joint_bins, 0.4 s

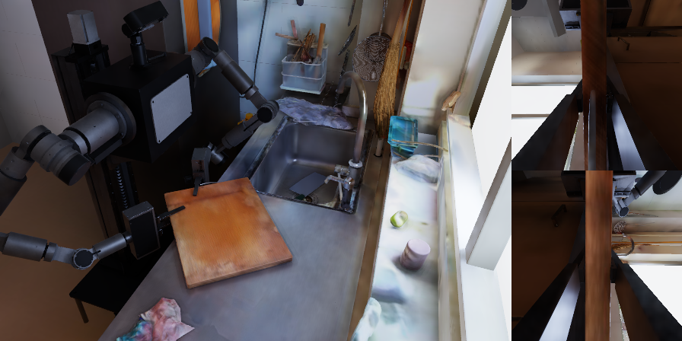R joints 56 -58 -114 -104 144 40 130, 153 -126 10, 49 87 -1, 0 1 100, 18. L joints -138 -94 -101 -95 73 94 -41, 158 -39 10, 33 -95 0, 1 0 -100, 18. Camera 701 -946 822, -28 78 -56, 94 34 0

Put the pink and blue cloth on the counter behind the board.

128 128 128 128 128 127 128 218 128 128 127 129 128 129 127 139
